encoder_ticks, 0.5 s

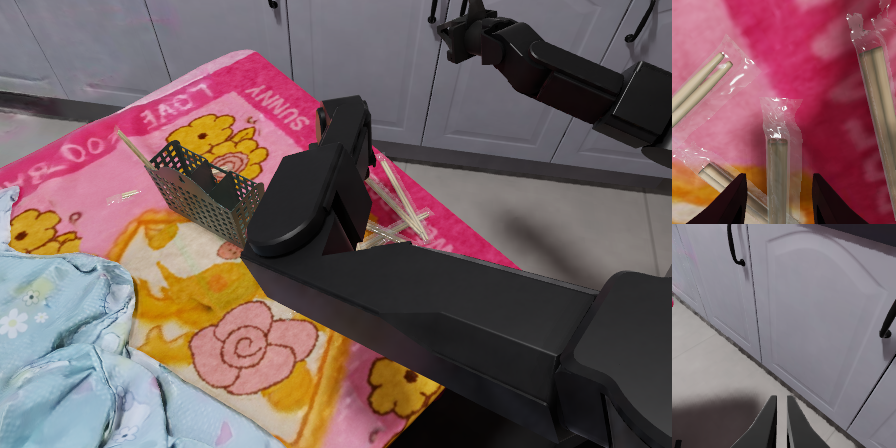R joints -14 33 14 -94 -30 -31 31, 526 -397 153, 89 -27 -36, -28 -96 0, 5. L joints 61 -1 -89 59 71 24 -73, 485 -51 32, 1 -1 -100, -58 -81 0, 34. Camera 114 388 739, 38 -43 -82, -75 -66 0
1893,2428,2211,978,1702,1700,2405,5,2737,2042,1039,2716,2850,2326,1214,34

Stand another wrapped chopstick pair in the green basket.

1893,2428,2211,978,1702,1700,2405,5,2728,2048,1012,2676,2869,2307,1239,35
